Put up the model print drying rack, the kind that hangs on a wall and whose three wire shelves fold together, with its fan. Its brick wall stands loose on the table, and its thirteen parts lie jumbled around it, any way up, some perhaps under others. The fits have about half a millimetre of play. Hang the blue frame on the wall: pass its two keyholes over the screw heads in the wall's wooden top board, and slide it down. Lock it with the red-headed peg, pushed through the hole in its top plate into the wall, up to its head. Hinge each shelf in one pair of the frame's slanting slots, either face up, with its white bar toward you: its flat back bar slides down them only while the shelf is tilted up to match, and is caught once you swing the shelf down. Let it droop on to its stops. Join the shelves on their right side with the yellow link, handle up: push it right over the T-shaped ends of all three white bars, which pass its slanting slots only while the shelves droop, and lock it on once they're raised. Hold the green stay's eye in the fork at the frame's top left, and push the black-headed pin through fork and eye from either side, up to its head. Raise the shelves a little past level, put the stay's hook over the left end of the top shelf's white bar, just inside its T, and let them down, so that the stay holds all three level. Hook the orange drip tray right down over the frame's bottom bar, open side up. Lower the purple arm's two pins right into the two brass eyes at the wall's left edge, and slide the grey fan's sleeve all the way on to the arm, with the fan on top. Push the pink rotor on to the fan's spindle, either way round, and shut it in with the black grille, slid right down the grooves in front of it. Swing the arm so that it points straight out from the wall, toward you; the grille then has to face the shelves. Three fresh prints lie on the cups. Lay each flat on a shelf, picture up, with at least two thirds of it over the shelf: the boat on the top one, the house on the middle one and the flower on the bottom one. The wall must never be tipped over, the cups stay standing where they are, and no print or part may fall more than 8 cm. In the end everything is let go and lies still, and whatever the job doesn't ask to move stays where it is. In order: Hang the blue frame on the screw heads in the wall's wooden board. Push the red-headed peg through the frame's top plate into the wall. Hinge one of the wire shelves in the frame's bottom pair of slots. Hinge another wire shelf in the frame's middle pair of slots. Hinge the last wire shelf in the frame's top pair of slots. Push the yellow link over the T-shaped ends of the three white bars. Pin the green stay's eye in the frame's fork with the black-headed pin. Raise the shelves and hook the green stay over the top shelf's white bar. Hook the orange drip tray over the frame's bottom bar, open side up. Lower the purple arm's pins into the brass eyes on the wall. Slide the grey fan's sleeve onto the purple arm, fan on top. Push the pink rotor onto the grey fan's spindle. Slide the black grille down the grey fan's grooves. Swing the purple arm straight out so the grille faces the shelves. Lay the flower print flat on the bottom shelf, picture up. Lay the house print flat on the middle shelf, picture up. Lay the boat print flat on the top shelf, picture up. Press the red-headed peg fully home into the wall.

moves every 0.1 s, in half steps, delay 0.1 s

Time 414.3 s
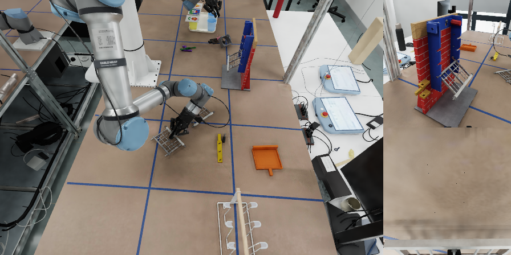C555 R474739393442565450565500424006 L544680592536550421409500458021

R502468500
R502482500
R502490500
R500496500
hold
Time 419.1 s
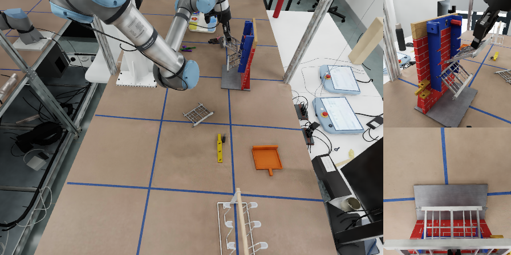C555 R556678523535594495512500599006 L544680592536550421409500458021

R502496502
R502496502
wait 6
R502502500
R504504502500500502494
R510506501
R514508500
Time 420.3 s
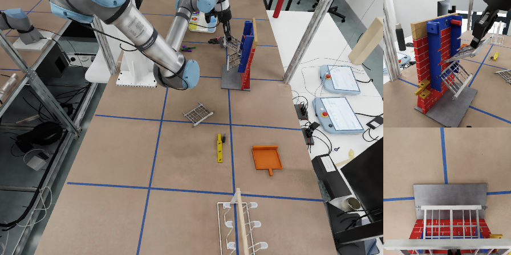C555 R557678523534594496512500599006 L544680592536550421409500458021

R518510500
R522512499
R524512499
R524512499
R522510499
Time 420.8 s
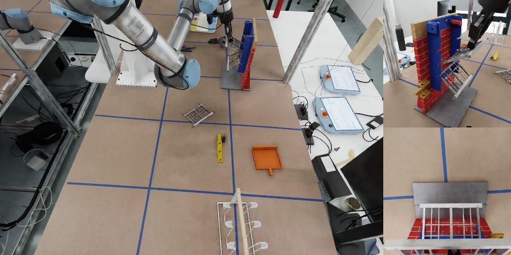C555 R559679523534594496512500599006 L544680592536550421409500458021

R518510500
R512506499
R508504499
R504502500
hold
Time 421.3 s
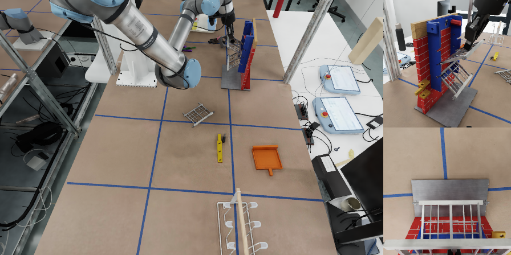C555 R562681523534594496512500599006 L544680592536550421409500458021

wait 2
R502500500
hold
R504502500
R506502499
R506504499
R506504499
R506504499
R506504499
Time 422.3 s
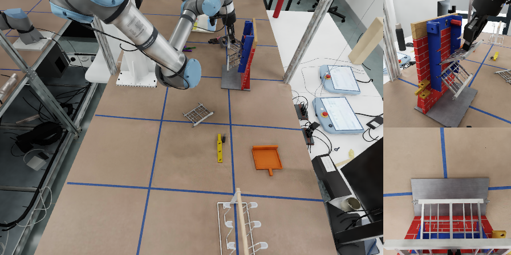C555 R563681522534594496512500599006 L544680592536550421409500458021

R506504499
R506504499
R508504499
R508504499
R508504499
